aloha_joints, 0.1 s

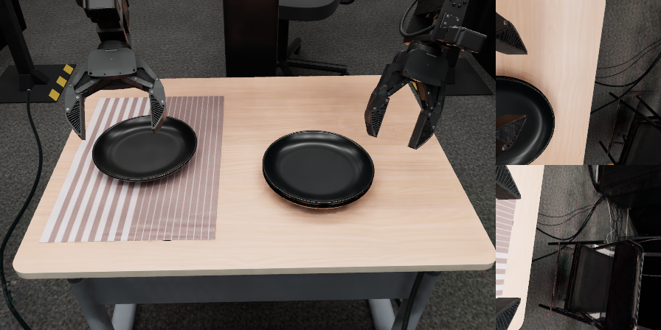R joints 11 -9 3 -101 -6 29 3, 492 -232 160, 82 10 -56, 14 -99 2, 108. L joints 0 14 3 -99 26 65 -8, 438 230 115, 50 -31 -81, -4 -94 33, 75. Camera 1063 -28 615, -75 1 -66, 2 100 -1
[0.001, 0.244, 0.060, -1.723, 0.461, 1.142, -0.136, 0.69, 0.187, -0.152, 0.049, -1.758, -0.099, 0.505, 0.056, 1.00]

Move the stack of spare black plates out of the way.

[-0.149, 0.258, 0.115, -1.537, 0.530, 1.339, -0.190, 0.45, 0.187, -0.152, 0.049, -1.758, -0.099, 0.505, 0.056, 1.00]
